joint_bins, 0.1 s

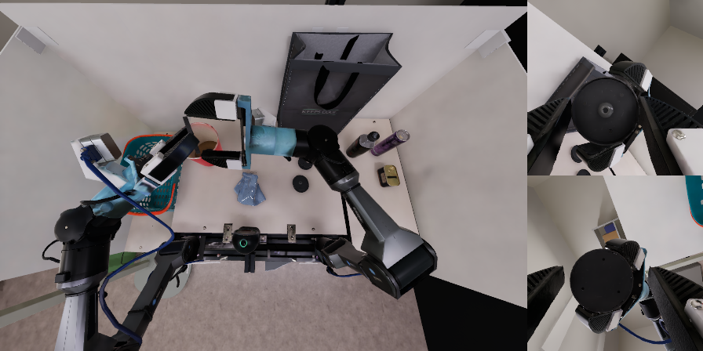R joints 29 92 -85 94 57 19, 273 107 419, 5 100 5, -39 7 -92, 93. L joints 6 50 -51 -94 52 48, 265 126 430, 69 -71 13, -60 -48 64, 72. Camera 110 -25 690, 28 0 -96, 1 -100 0

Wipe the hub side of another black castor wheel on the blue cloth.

128 128 128 128 128 128 254 127 128 129 128 126 128 148
